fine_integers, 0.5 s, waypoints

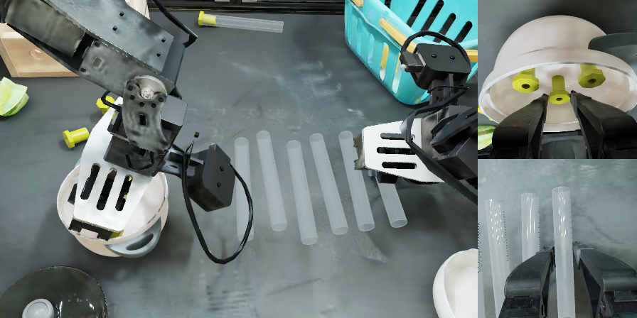R 48 -191 13, 50 13 -86, 5 -99 -12, 18. L -19 156 35, 3 42 -91, -100 9 0, 23. Camera -266 1 426, 62 -2 -78, 0 -100 2
4820,-19142,1329,-29132,-343,-7780,1844,-1932,15587,3533,-18836,20663,4182,2255

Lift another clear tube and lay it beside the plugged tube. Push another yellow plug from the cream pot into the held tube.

4926,-18962,5184,-28016,-230,-7145,0,-2087,14496,6498,-19349,21207,3307,0
